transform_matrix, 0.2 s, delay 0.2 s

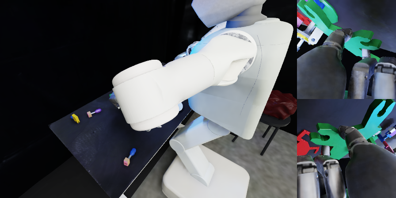R 413 -280 113, 7 25 -97, -97 26 -1, 31, tips -48 -74 201, -46 -116 202, -26 -75 100, -5 -78 93, 13 -85 83. L 425 271 129, 27 -43 -86, 86 51 1, 32, tips -44 76 196, -44 117 198, -25 77 99, -4 79 94, 15 84 84. Camera -80 660 622, 51 -60 -62, -77 -64 0
right matrix: -0.250 -0.966 0.073 0.413 -0.934 0.260 0.245 -0.280 -0.256 -0.006 -0.967 0.113; gripper: 0.031; thumb: -0.048 -0.074 0.201; index: -0.046 -0.116 0.202; middle: -0.026 -0.075 0.100; ring: -0.005 -0.078 0.093; little: 0.013 -0.085 0.083
left matrix: -0.441 0.857 0.266 0.425 0.740 0.515 -0.434 0.271 -0.509 0.006 -0.861 0.129; gripper: 0.032; thumb: -0.044 0.076 0.196; index: -0.044 0.117 0.198; middle: -0.025 0.077 0.099; ring: -0.004 0.079 0.094; little: 0.015 0.084 0.084

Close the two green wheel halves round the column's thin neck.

right matrix: 0.014 -1.000 0.002 0.467 -0.966 -0.013 0.257 -0.212 -0.257 -0.006 -0.966 0.167; gripper: 0.000; middle: -0.026 -0.076 0.100
left matrix: -0.441 0.857 0.265 0.425 0.740 0.515 -0.434 0.271 -0.508 0.005 -0.861 0.129; gripper: 0.000; thumb: -0.045 0.075 0.197; index: -0.044 0.117 0.197
